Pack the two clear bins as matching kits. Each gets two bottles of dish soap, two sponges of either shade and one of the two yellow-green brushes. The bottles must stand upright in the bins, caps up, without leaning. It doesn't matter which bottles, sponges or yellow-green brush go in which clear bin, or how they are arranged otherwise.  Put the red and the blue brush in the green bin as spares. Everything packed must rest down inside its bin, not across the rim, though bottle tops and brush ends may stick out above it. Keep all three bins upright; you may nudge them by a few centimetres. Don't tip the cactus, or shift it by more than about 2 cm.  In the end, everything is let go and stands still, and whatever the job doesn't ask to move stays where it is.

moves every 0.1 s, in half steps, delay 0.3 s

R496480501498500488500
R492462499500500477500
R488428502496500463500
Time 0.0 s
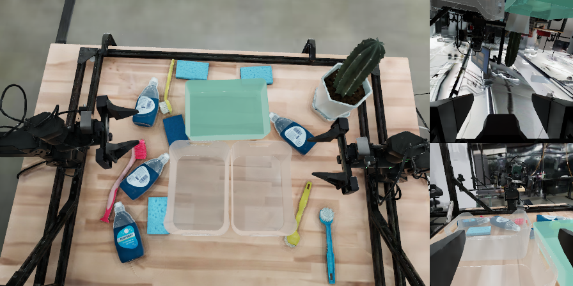C573 R559686301400499499499506600080 L454681321599492513488516598080

R488410502493498452500
R488392504491500451500
R490394503491500453500
R491386505495504461500
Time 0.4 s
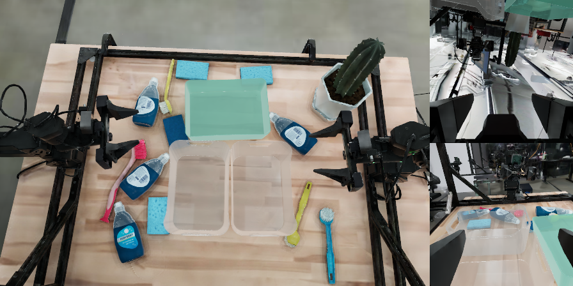C573 R557673302403522499500508600080 L454681321599492513488516598080

R492382506498506466500
R492380509509504473500
R488380514517504479500
R490396510516504482500
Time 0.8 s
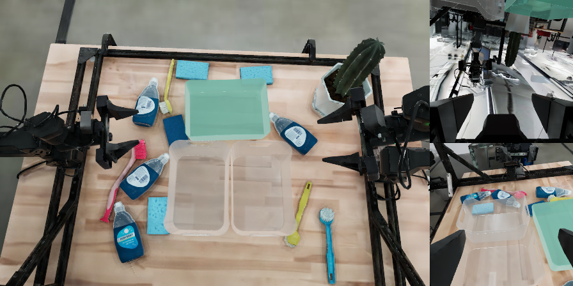C573 R556650302413549498504511599080 L454681321599492513488516598080

R493412508514504482500
R497436505507502487500
R495452504504502492500
R496476501
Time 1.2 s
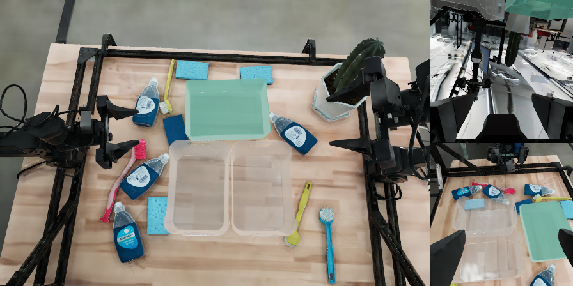C573 R553629304422562506508501600080 L454681321599492513488516598080

R497492500
hold
hold
hold
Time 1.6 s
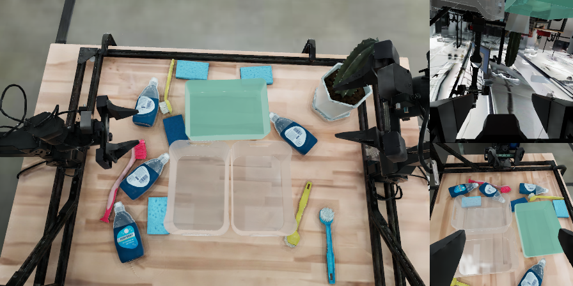C573 R552623304424565507508498600080 L454681321599492513488516598080

hold
R508522488505494496500
R517542474511488491500
R525572460520478484500
R530590454529470479500
R530602454535462477500
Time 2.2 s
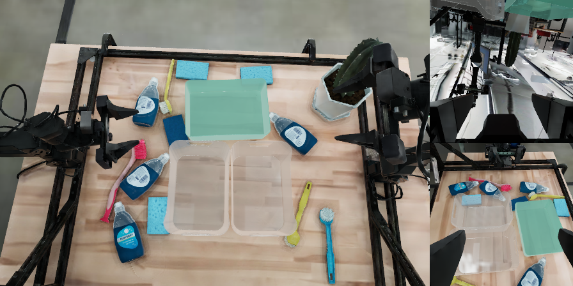C573 R554627302426567507505495600080 L454681321599492513488516598080

R530604454537458476500
R528602452534456473487
R530600451533458471487
R530600448530458471481
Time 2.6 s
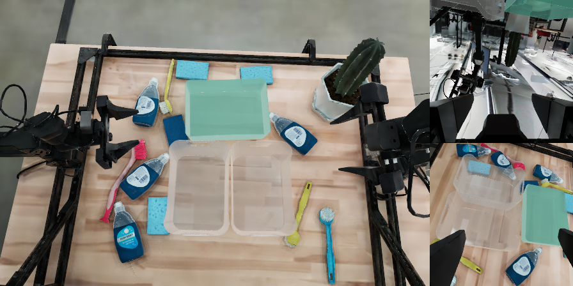C573 R560647293436576505478474594080 L454681321599492513488516598080

R533598445528456468488
R533598445525456467484
R532600444522454467489
R529602444521452468492
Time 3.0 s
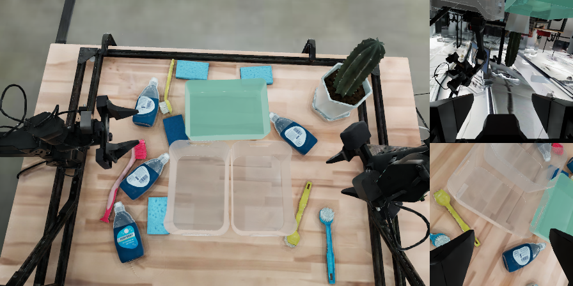C573 R566666283451587506445464576058 L454681321599492513488516598080

R528602445518452468500
R529602446516452469500
R529602446514452469500
R529602446509450470500
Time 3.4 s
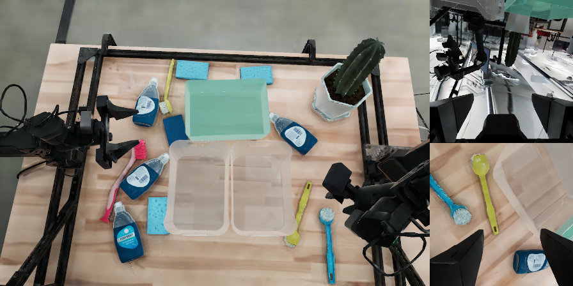C573 R572686272470595506417471548047 L454681321599492513488516598080

R530602448506448469500
R526582459503458475500
R522562470499468480500
R512530486498484488500
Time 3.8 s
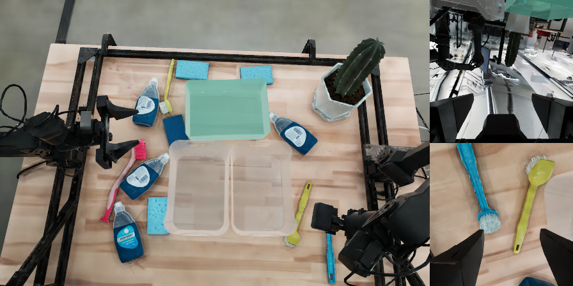C573 R577706262489599506402488514047 L454681321599492513488516598080

R503510495499494496500
hold
hold
hold
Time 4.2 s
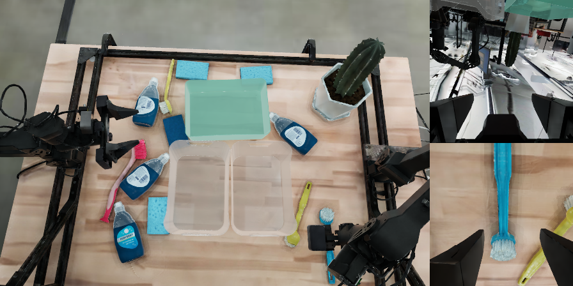C573 R580713258497600505400497499047 L454681321599492513488516598080

hold
R502528506500500497500
R506556513498500494500
R504574512
R502576506
R502558503
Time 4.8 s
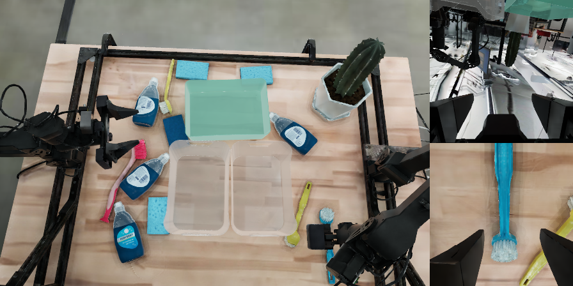C573 R580719260498600505400498500047 L454681321599492513488516598080

R501538502
R501518502502500499460
R501506502502500499460
R500500500500500500466
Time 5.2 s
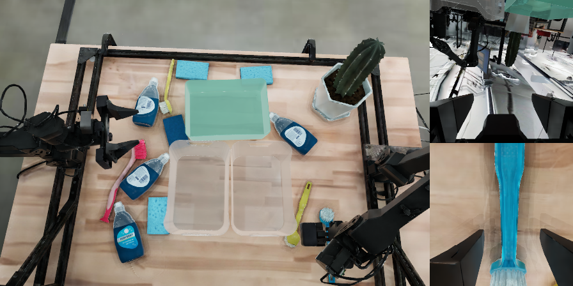C573 R581730261499600504400500499047 L454681321599492513488516598080

R501500502499500498486
R500500500499500498488
R500500500500500500488
R502500499500500500488
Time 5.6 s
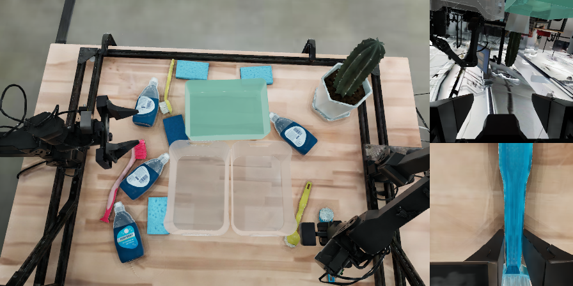C573 R581731261500600504400500500012 L454681321599492513488516598080

hold
hold
hold
hold
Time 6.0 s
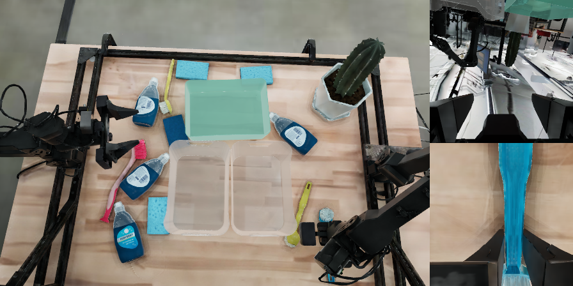C573 R581731261500600504400500499012 L454681321599492513488516598080

R497472510499504506490
R496444521497508510490
R486428550492522516490
R475424571488536520490
R463426583484550518490
R460426585483556514490
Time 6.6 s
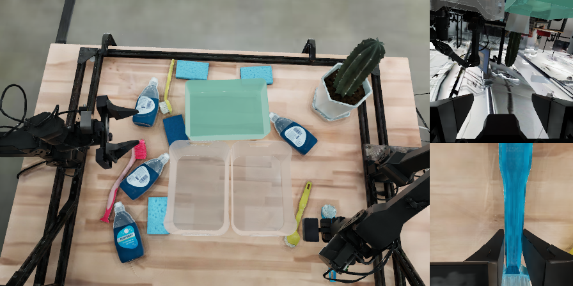C573 R580722265494600502400494506012 L454681321599492513488516598080

R453430586482558509490
R450432585482558506490
R444448588486558498490
R440460591491558492490
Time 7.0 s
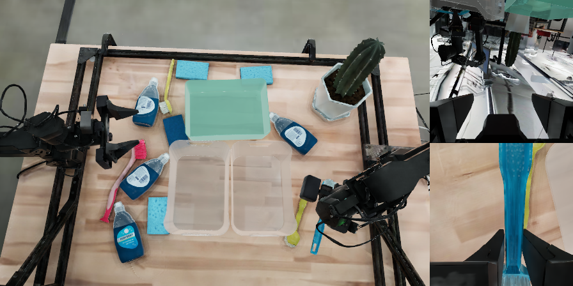C573 R572708282483598495411487543012 L454681321599492513488516598080

R435478595494560487490
R432488595495560484490
R429492594495560484490
R430492592495560484490
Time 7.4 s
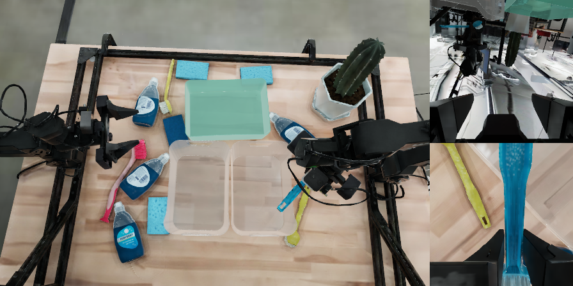C573 R560699300485599495436494576012 L454681321599492513488516598080

R428502590493562485490
R428508590494562487490
R428522590494562489490
R429532587495562491490
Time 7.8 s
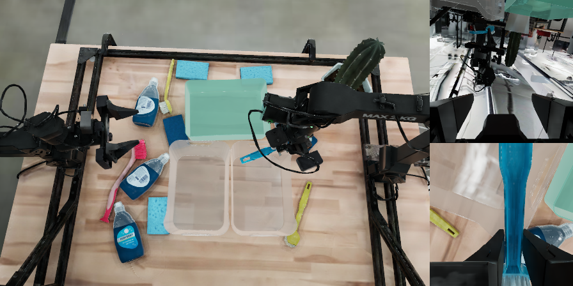C573 R545698318495600496473503596012 L454681321599492513488516598080

R431546583495560494490
R431554577493558495490
R444550562495546497490
R456538550496538498490
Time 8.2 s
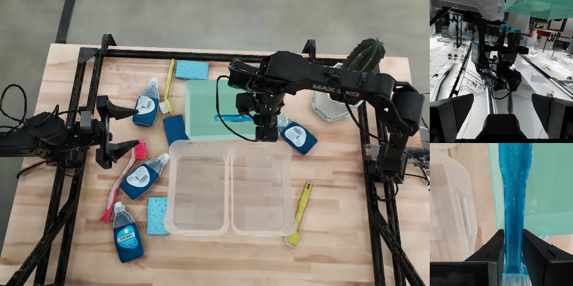C573 R531705336499600494517506598012 L454681321599492513488516598080

R477520526497520500490
R491506507500506500490
hold
hold
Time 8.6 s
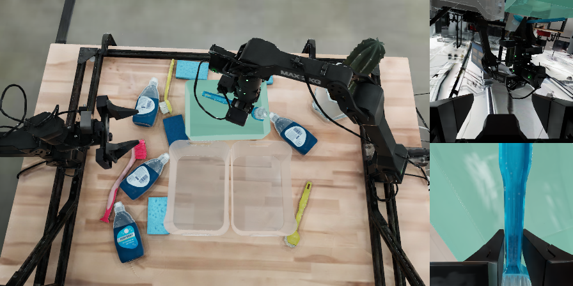C573 R521713346499600491543508590012 L454681321599492513488516598080

hold
hold
hold
hold
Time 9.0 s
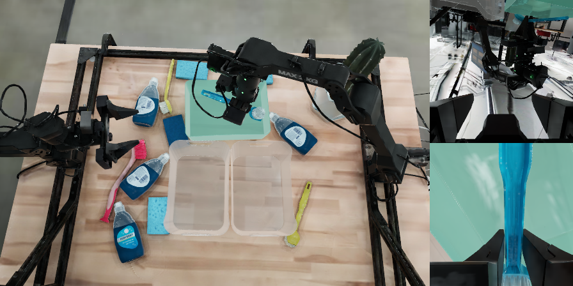C573 R521713345499600491542509590012 L454681321599492513488516598080

R500524503502500499490
R498550507505498496490
R498568504505498496490
R497570500
R498554497
R499538496
R499516498500500500515
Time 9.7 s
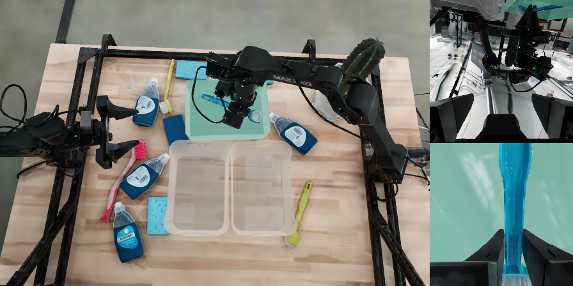C573 R521725346501600494541505591012 L454681321599492513488516598080

R500506500500500500515
R499500498500500500512
hold
hold
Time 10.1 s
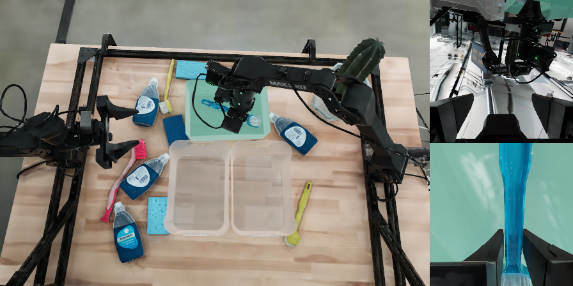C573 R521730346501600494541505591024 L454681321599492513488516598080

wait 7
R506472498501498502500
R511446494501494504500
R529420475502482512500
R544414455501470517500
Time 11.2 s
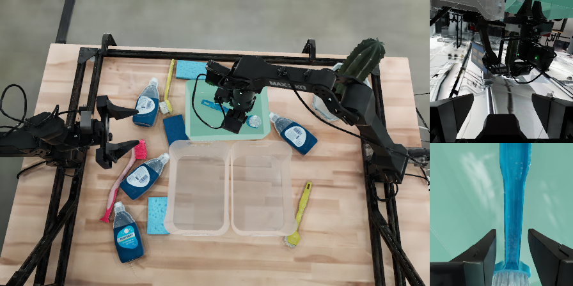C573 R521728346500600494541505591025 L454681321599492513488516598080

R554418439499458518500
R559422436499452518500
R561434432500444516500
R557440427501440514500
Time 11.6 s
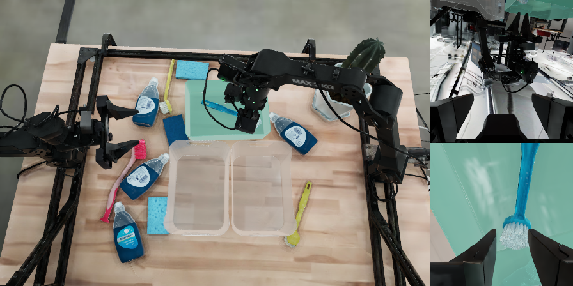C573 R529711338492599494523508597025 L454681321599492513488516598080

R555462415507440515510
R553480407512442516510
R550502402517444515513
R549512400520446515507
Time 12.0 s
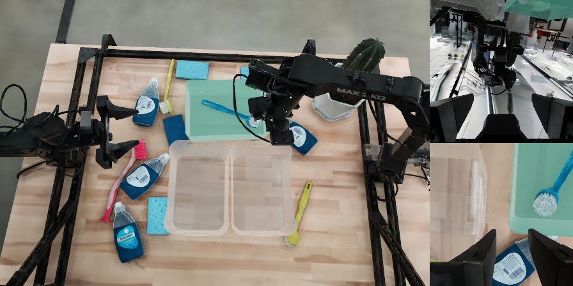C573 R541699323484598490481507598029 L454681321599492513488516598080

R553522402522448515505
R557526404522448515500
R561532406521448514500
R561534406518450514500
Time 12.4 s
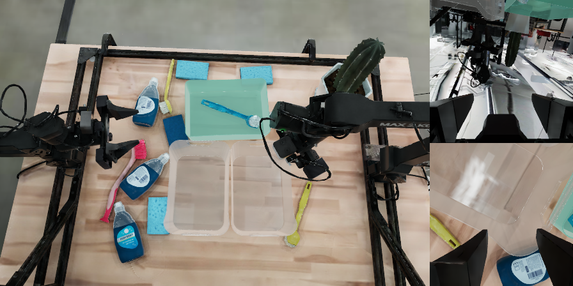C573 R551700303476597495446491584041 L454681321599492513488516598080

R556538407517452515500
R552540408516452518500
R542536424512462516500
R530530441508470514500
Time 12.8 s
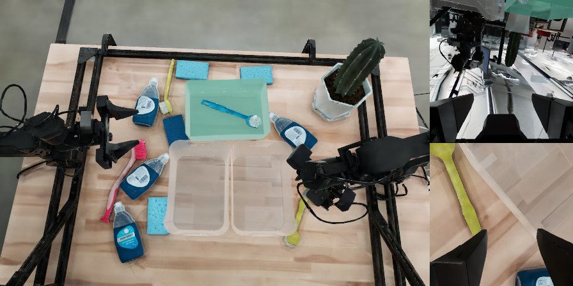C573 R563707285468595498422475557041 L454681321599492513488516598080

R513516472503486508500
R505506491
hold
hold
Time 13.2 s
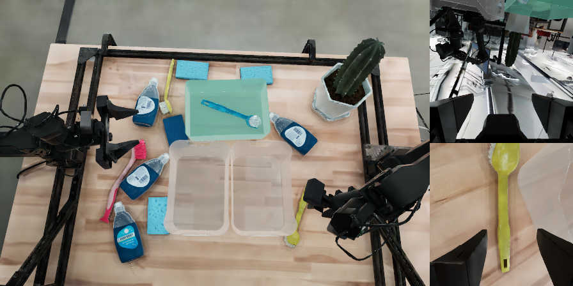C573 R570713273460591496415464538041 L454681321599492513488516598080

hold
hold
R490526503
R480552503503500500500
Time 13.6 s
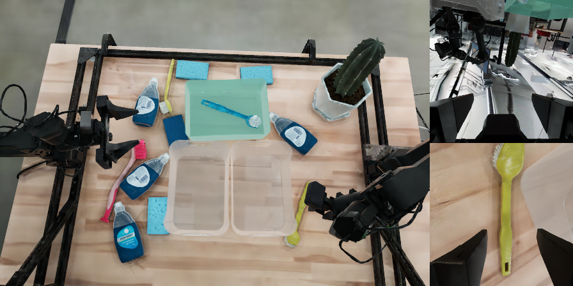C573 R570713273460591496415464538041 L454681321599492513488516598080

R474568500
R473570498
R479552499
R486534498
R490522497500498500475
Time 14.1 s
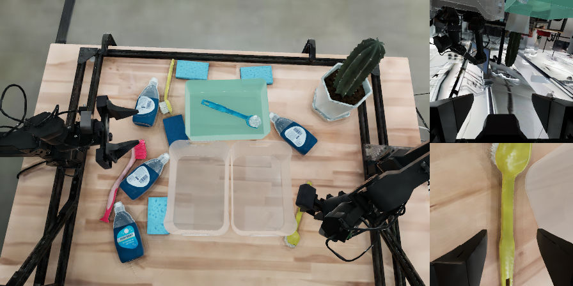C573 R565725273459591498415463538041 L454681321599492513488516598080

R492520499500498500475
R494512499500500500467
R499504498500500500481
R502502499502500499487
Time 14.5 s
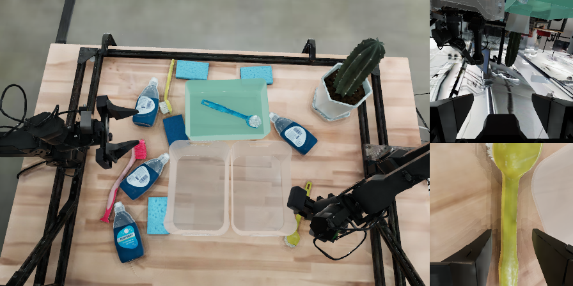C573 R562731273459591497415463537019 L454681321599492513488516598080

R500502500499500498487
R501502502499500498487
R501500502
R503502500
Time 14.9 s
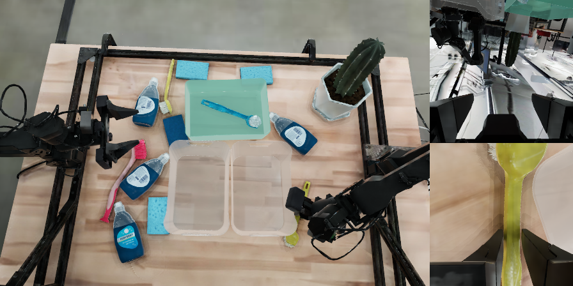C573 R562731273459591497415463538014 L454681321599492513488516598080

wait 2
R507474499
R513448500
R516424495494498505490
R518414491488496507490
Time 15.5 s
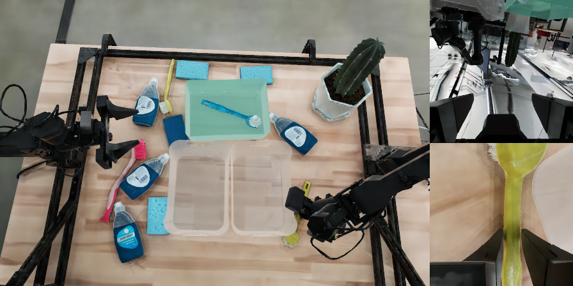C573 R562730273459591497415464538014 L454681321599492513488516598080

R505410496486488508490
R490412503488482507490
R457424516494476505490
R433436528498474501490
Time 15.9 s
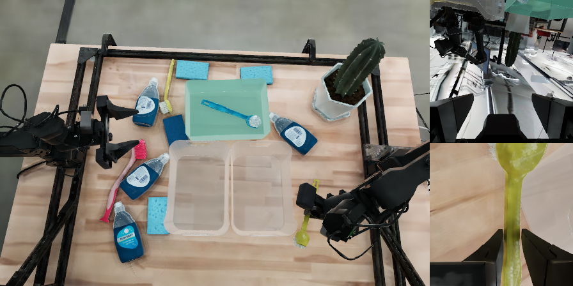C573 R565714272457590490415463538014 L454681321599492513488516598080

R408462542507470499490
R397480551512466496490
R393502555517468492490
R393514552517470492490
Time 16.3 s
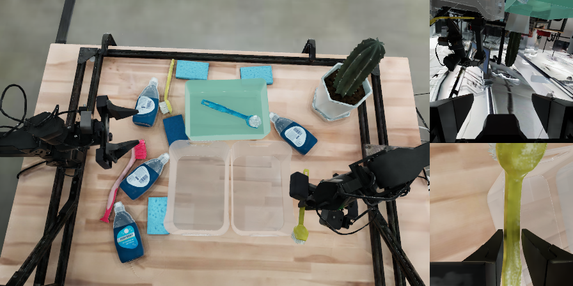C573 R553701278458589482410463522014 L454681321599492513488516598080

R418524535512482493490
R439524520509490495490
R471514508
R488502504
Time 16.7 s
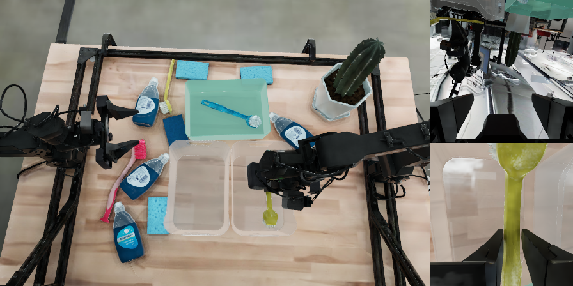C573 R533704289467593484406466499014 L454681321599492513488516598080

hold
hold
hold
R492524496
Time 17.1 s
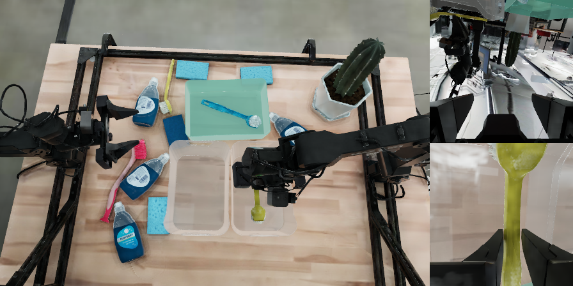C573 R529705289468594485405468498014 L454681321599492513488516598080

R485546494
R481566492
R477570493
R477570493
R479566493
